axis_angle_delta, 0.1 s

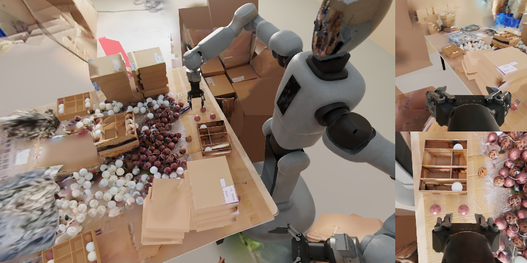R 372 -373 86, 0 31 -95, 100 0 -1, 58. L 297 462 334, 75 -29 -59, -37 -93 -2, 102. Camera 528 584 1138, -10 -60 -80, -99 17 -1

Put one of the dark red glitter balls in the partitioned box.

right position: 0.3 -0.6 0.0; rotation: -0.14 -0.42 -0.89 0.3; gripper: 5.8
